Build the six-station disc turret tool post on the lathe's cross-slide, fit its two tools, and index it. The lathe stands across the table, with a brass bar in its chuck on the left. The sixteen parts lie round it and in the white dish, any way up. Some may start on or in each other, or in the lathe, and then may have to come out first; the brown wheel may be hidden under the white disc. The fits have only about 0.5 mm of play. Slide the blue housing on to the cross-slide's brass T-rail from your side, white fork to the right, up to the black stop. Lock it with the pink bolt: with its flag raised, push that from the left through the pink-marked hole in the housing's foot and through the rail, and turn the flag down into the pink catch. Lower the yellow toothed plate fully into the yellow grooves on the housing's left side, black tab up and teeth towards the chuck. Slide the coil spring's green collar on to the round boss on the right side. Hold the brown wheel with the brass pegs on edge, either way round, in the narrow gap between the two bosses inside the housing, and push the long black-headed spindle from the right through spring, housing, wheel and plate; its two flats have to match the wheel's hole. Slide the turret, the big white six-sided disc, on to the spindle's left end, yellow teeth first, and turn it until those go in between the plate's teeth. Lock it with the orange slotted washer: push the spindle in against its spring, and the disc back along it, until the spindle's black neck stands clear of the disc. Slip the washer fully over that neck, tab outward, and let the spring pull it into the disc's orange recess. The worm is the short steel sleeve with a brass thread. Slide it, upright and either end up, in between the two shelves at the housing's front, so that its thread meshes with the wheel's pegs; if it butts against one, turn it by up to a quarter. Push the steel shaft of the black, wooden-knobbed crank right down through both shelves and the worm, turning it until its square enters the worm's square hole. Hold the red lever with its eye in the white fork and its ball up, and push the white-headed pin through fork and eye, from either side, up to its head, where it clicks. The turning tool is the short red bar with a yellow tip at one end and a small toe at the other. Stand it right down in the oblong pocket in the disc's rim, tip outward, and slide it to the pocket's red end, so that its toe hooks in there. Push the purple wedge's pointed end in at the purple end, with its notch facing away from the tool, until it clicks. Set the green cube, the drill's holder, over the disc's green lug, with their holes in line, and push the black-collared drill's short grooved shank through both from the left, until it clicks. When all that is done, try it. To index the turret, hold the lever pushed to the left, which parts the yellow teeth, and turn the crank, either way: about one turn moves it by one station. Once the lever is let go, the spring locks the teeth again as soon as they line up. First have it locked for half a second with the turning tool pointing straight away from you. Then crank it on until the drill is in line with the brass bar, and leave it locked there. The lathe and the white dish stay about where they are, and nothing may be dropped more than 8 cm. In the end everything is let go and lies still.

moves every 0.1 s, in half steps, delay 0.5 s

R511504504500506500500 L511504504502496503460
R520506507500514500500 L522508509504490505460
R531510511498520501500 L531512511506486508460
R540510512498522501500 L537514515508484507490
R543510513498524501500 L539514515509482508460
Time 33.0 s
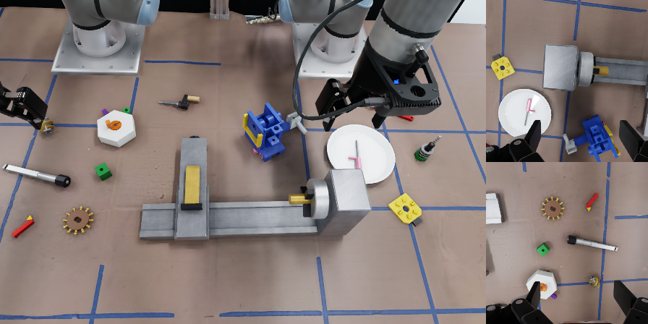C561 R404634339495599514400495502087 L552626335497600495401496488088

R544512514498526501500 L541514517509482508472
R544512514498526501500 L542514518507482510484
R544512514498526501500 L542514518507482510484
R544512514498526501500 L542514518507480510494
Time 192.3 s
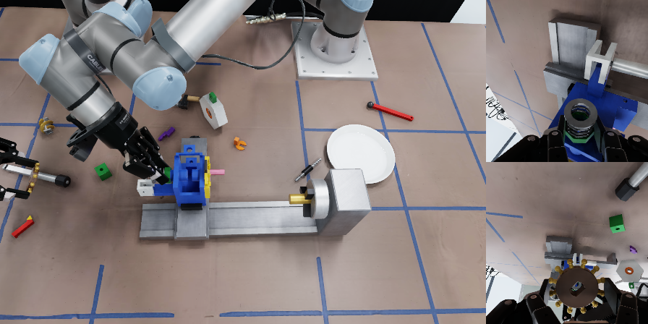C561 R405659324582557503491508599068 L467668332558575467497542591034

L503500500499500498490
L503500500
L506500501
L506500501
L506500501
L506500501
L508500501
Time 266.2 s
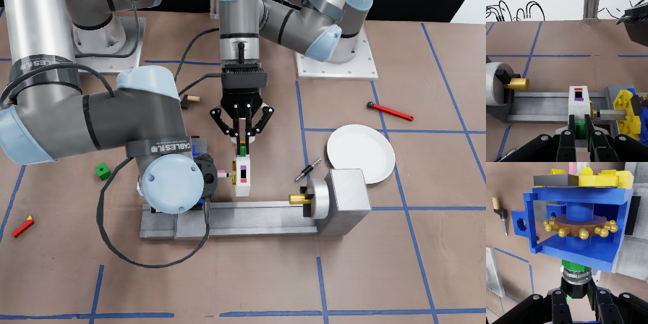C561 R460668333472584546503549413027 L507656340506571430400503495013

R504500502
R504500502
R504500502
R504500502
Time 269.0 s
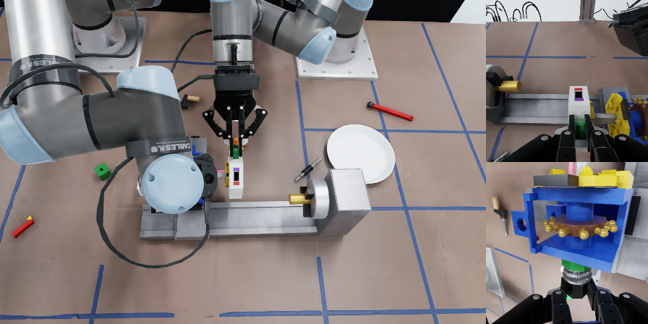C561 R460668333472584546503549413027 L503656339505571430400502495013

R504500502 L493500500
R504500502 L493500500
R504500502 L493500500
R504500502 L496500501
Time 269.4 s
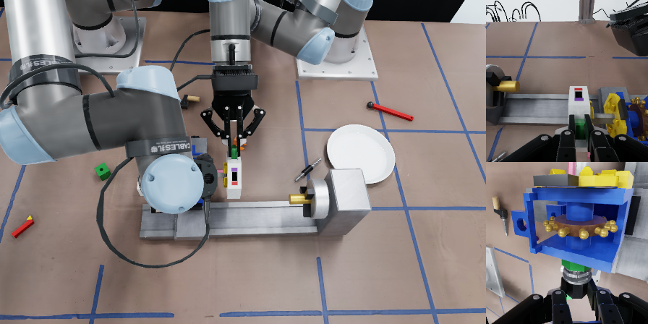C561 R460668333472584546503549413027 L502656339505571430400502495013

R504500502
R504500502
R504500502
R504500502
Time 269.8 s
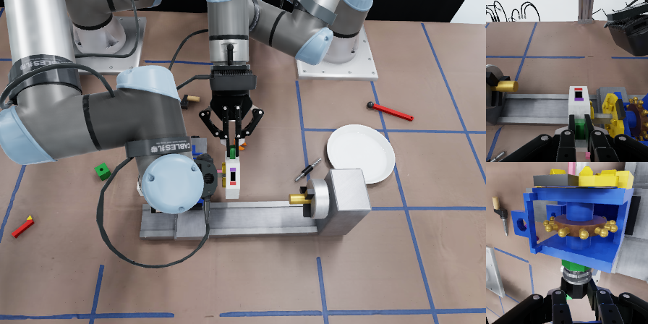C561 R460668333472584546503549413027 L501656339505571430400502495013

R504500502
R504500502
R504500502
R504500502
R504500502
R504500502
R504500502
R504500502
R504500502 L494500499
R504500502 L487500500
R504500502 L484500499
R504500502 L482500499
R504500502 L482500499
R504500502 L483500498
R504500502 L484500499
R504500502 L486500498
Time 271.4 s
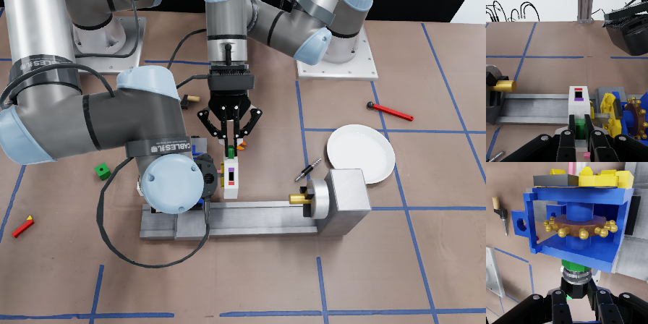C561 R460668333472584546503549413027 L500656339505571430400502495013

R504500502 L489500499
R504500502 L489500499
R504500502 L492500499
R504500502 L492500499
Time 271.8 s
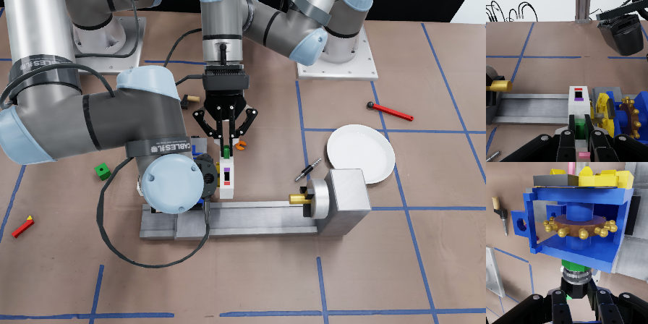C561 R460668333472584546503549413027 L498656339505571430400502495013

R504500502 L493500500
R504500502 L494500499
R504500502 L494500499
R504500502 L492500499
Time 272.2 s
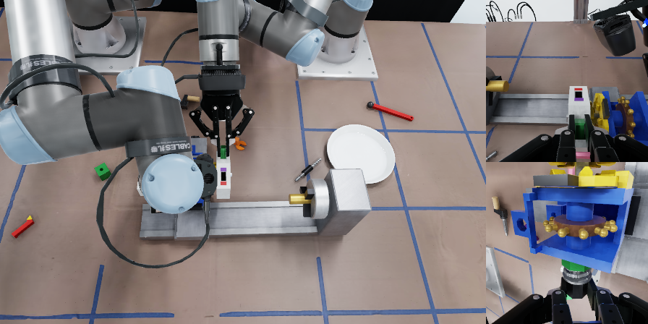C561 R460668333472584546503549413027 L496656339505571430400502495013

R504500502 L492500499
R504500502 L492500499
R504500502 L493500498
R504500502 L494500499
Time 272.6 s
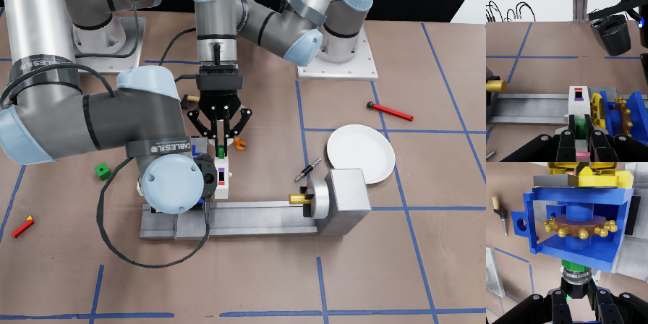C561 R460668333472584546503549413027 L495656339505571430400502495013

R504500502 L494500499
R504500502 L493500500
R504500502 L494500499
R504500502
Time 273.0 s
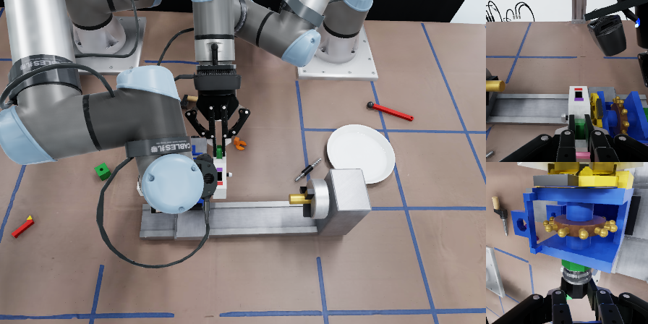C561 R460668333472584546503549413027 L494656339505571430400502495013

R504500502
R504500502
R504500502
R504500502
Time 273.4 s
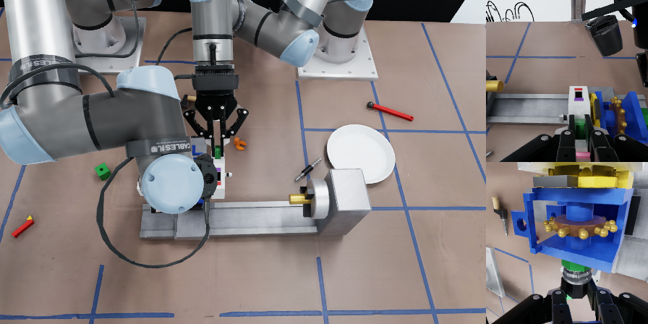C561 R460668333472584546503549413027 L494656339506571430400502495013

R504500502
R504500502
R504500502
R504500502
R504500502
R504500502
R504500502
R504500502 L500500500498500501514
R504500502 L500500500498500501512
R504500502 L500500500498500501512
R504500502 L500500500500500500512
R504500502 L501502502500500500507
R504500502
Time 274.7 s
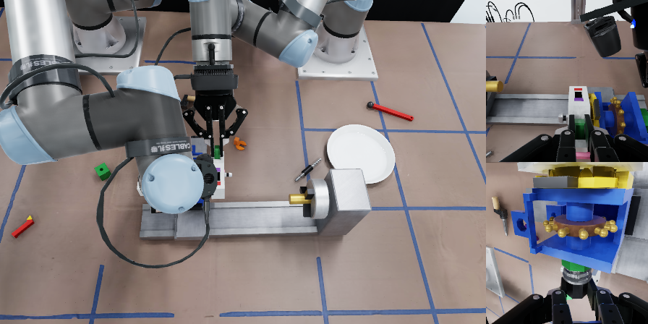C561 R460668333472584546503549413027 L493655339506571430400503494013

R504500502
R504500502
R504500502
R504500502
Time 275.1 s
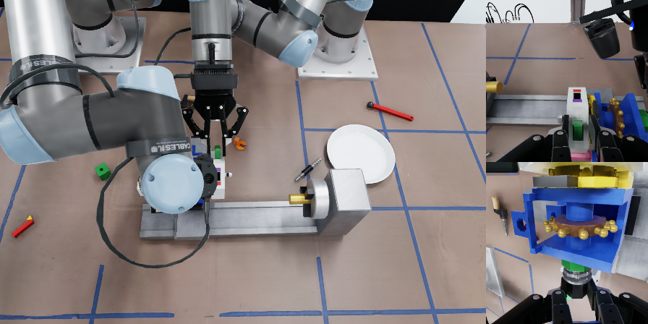C561 R460668333472584546503549413027 L493655338505571430400502494025

R504500502
R504500502
R504500502
R504500502
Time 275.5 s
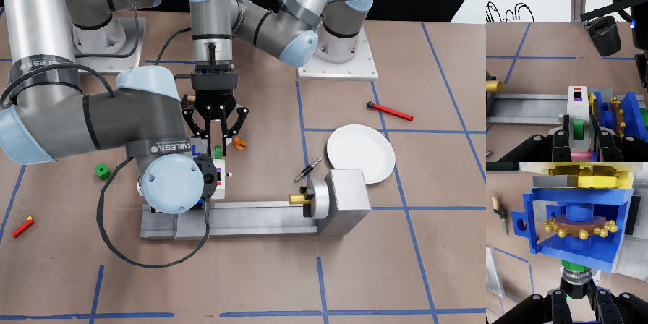C561 R460668333472584546503549413027 L493656339505571430400502494025

R504500502 L499490508
R504500502 L498482517
R504500502 L497476525
R504500502 L498472530
R504500502 L498482534500490500500
R504500502 L502494539500484500500
R504500502 L503506540500478500500
R504500502 L504510538500478500500
R504500502 L504516535500476500500
R504500502 L506524534500474500500
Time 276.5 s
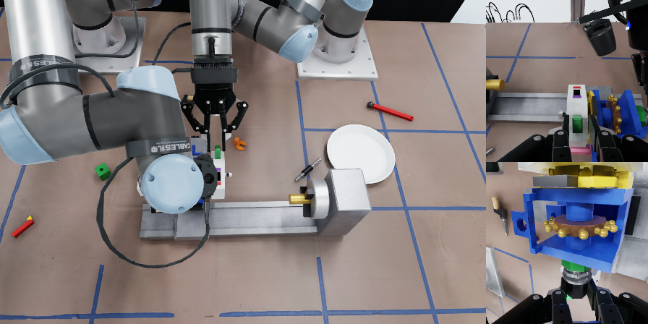C561 R460668333472584546503549413027 L493653342505571430400502494025

R504500502 L506530534501472502500
R504500502 L505530529501472502500
R504500502 L505532529501472502500
R504500502 L505532529500470500500
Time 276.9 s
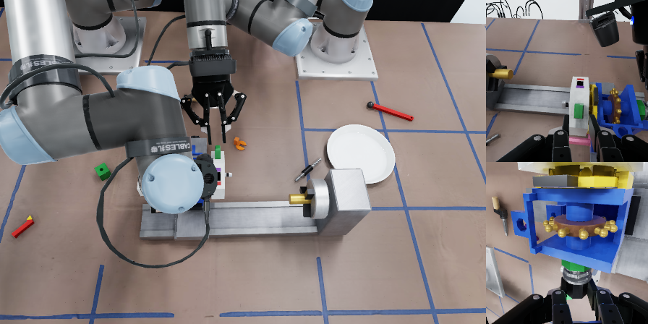C561 R460668333472584546503549413027 L493654346511571431401502485025

R504500502 L506534531500470500500
R504500502 L505532529500472500500
R504500502 L506532531500470500500
R504500502 L504532532498470501500
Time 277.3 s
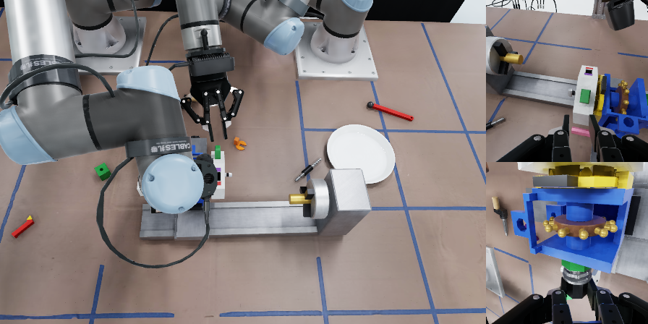C561 R460668333472584546503549413027 L494657350519572433403501474025

R504500502 L504534532498470501500
R504500502 L505532529498472501500
R504500502 L505532529500472500500
R504500502 L506534531500470500500
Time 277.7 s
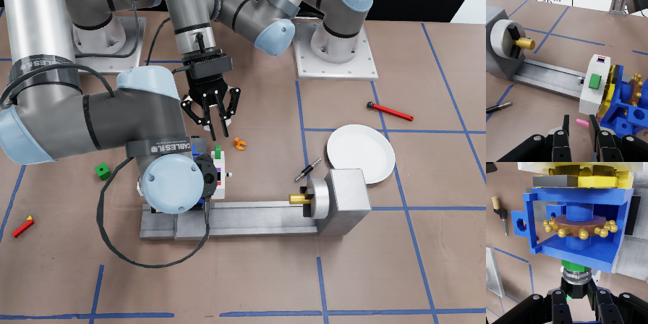C561 R460668333472584546503549413027 L495661354527572436407501462025

R504500502 L504534532500470500500
R504500502 L503532530500472500500
R504500502 L503532530500472500500
R504500502 L504534532501470502500
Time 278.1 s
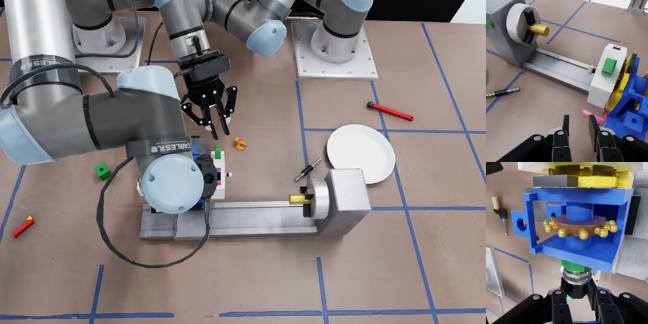C561 R460668333472584546503549413027 L495666357534572439413500451025

R504500502 L504534532501470502500
R504500502 L505532529501472502500
R504500502 L505532529500470500500
R504500502 L504534532500470500500
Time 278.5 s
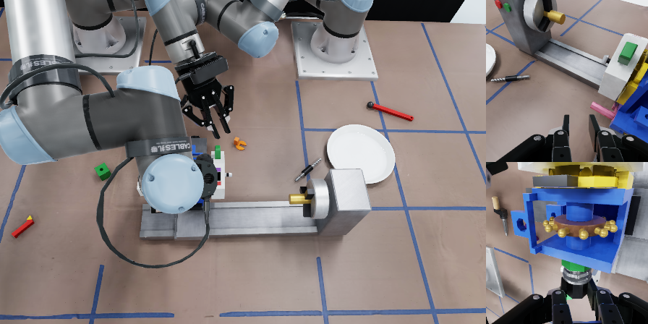C561 R460668333472584546503549413027 L496670361541572444419500441025

R504500502 L504534532500470500500
R504500502 L504534532500472500500
R504500502 L503532530500474500500
R504500502 L504530528500476500500
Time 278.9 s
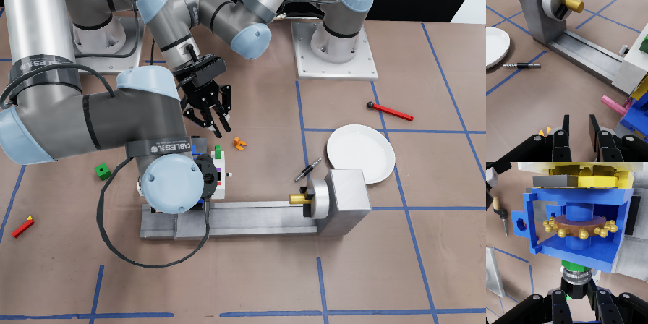C561 R460668333472584546503549413027 L497674365547573450427500431025

R504500502 L501526524501478502500
R504500502 L501524522500480503500
R504500502 L502522519500480503500
R504500502 L502520519500482500500
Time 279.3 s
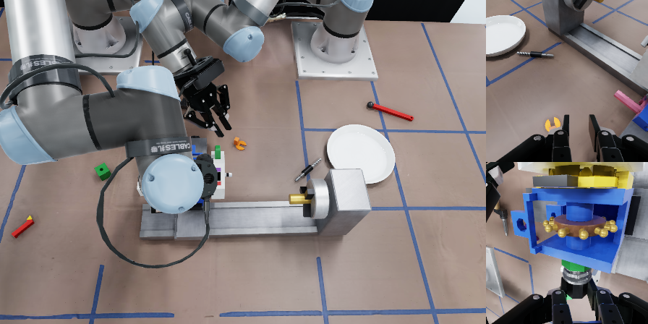C561 R460668333472584546503549413027 L497678369553573456436500423025

R504500502 L502516516500486500500
R504500502 L501514514500488500500
R504500502 L500512513500488500500
R504500502 L500512513500490500500
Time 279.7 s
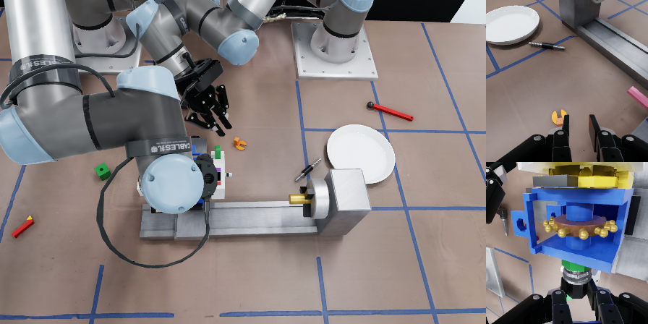C561 R460668333472584546503549413027 L498681371556573461444500417025

R504500502 L500512510500490500500
R504500502 L500510510500490500500
R504500502 L500510510500492500500
R504500502 L499508508500492500500
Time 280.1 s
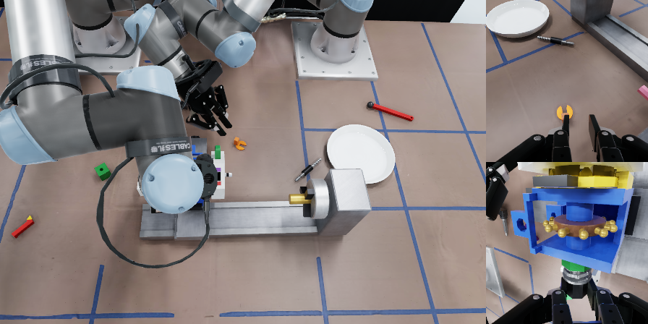C561 R460668333472584546503549413027 L498683373559573465449500414025

R504500502 L500508507500494500500
R504500502 L500508507500494500500
R504500502 L499506506
R504500502 L499506506500494500500
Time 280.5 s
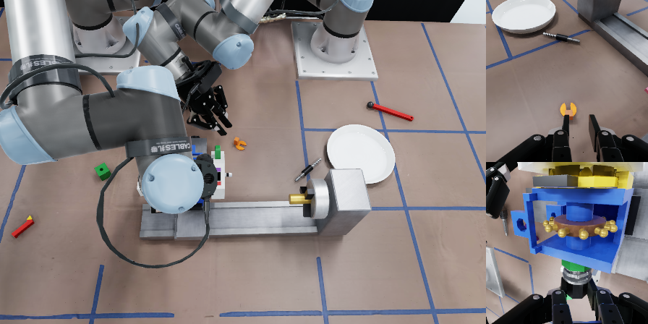C561 R460668333472584546503549413027 L498685375560573467453500412025

R504500502 L499506506
R504500502 L499506506500494500500
R504500502 L499506506
R504500502 L499506506500494500500
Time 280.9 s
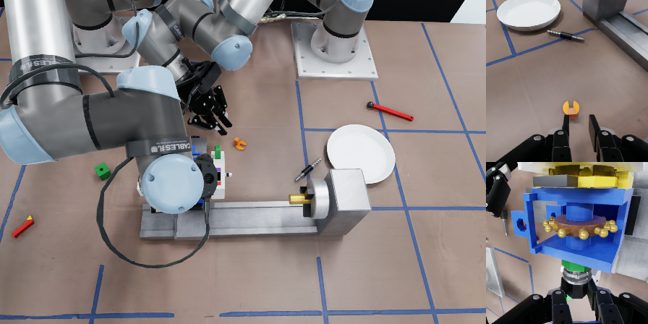C561 R460668333472584546503549413027 L498686375561573469455500411025

R504500502 L499506506
R504500502 L500506507500494500500
R504500502 L499506506
R504500502 L499504506
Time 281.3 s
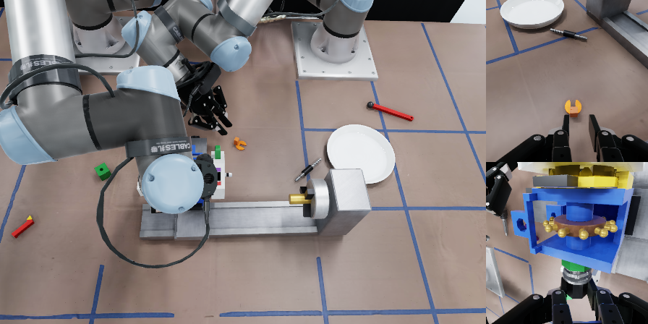C561 R460668333472584546503549413027 L499686376562573470457500410025

R504500502
R504500502
R504500502
R504500502
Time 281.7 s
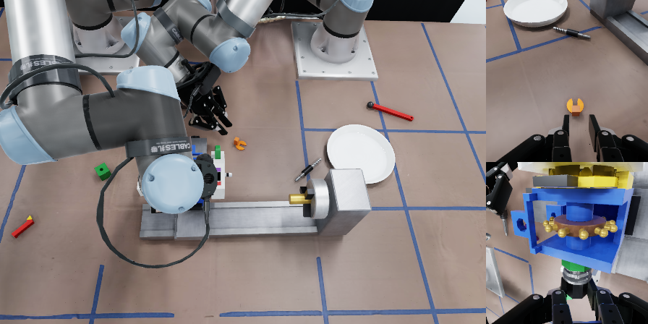C561 R460668333472584546503549413027 L499687377562573472459500409025

R504500502
R504500502
R504500502
R504500502
